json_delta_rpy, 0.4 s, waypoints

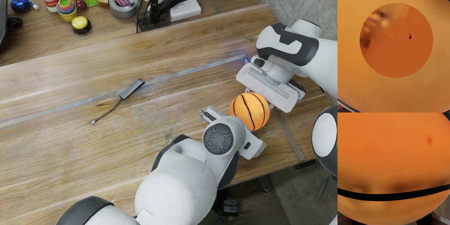R 488 -401 160, -33 54 -77, 85 52 0, 53. L 429 -309 162, 31 -49 -82, -85 -52 -1, 54. Camera 148 8 1014, 42 -14 -90, -31 -95 0

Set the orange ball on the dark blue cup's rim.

{"right": {"position": {"x": 1.7, "y": -0.8, "z": -3.5}, "rotation": {"roll": 0.5, "pitch": 0.1, "yaw": 1.6}, "grip": 0.70}, "left": {"position": {"x": 7.3, "y": -9.3, "z": -5.8}, "rotation": {"roll": -0.9, "pitch": 0.5, "yaw": 1.2}, "grip": 0.72}}
